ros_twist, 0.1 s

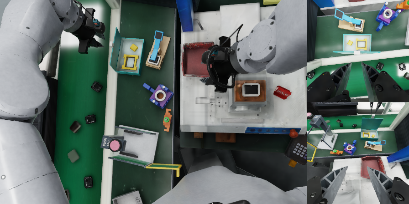R 308 -97 155, 24 52 -82, 91 -42 0, 48. L 537 180 113, -5 -11 -99, -90 44 0, 25. Camera 136 -40 829, 20 15 -97, -31 -93 -21

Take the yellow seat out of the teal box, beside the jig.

right_twist: {linear: {x: 0.000, y: 0.000, z: 0.000}, angular: {x: 0.00, y: 0.00, z: 0.00}}
right_gripper: {position: 0.049}
left_twist: {linear: {x: -0.112, y: -0.212, z: 0.096}, angular: {x: 0.48, y: -0.24, z: -0.04}}
left_gripper: {position: 0.015}
